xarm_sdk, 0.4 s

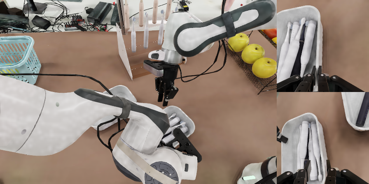R 314 -186 122, -48 13 -87, 82 42 -39, 33. L 114 -194 62, 44 -22 -87, -79 -56 -25, 8. Camera -111 -69 769, 59 -1 -80, -2 -100 0
right.set_servo_cartesian([314.4, -186.1, 122.1, -155.7, -18.0, 109.4])
right.set_gripper_position(317)
left.set_servo_cartesian([113.5, -193.8, 62.1, -163.7, -24.8, -61.3])
left.set_gripper_position(75)

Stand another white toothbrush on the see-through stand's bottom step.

right.set_servo_cartesian([316.2, -190.2, 127.4, -154.0, -22.8, 111.9])
right.set_gripper_position(321)
left.set_servo_cartesian([113.7, -194.0, 62.2, -163.3, -25.2, -61.4])
left.set_gripper_position(0)
